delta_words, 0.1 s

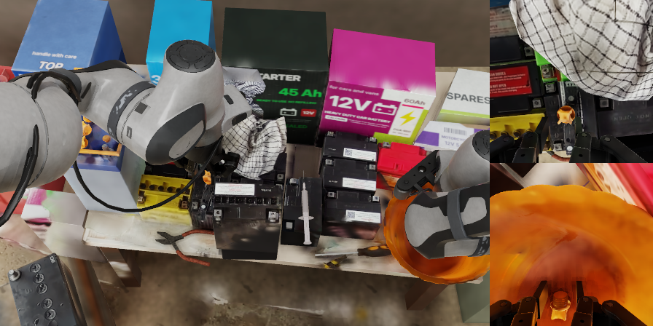R 362 1030 414, 0 100 0, 78 0 63, 36. L -84 930 502, -1 100 0, 97 1 -24, 34. Camera 1049, -1 87 49, 100 1 0

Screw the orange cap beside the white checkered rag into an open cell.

R right 0 tipaway 0 open 1 L right 5 down 6 away 5 tipright 1 open 1
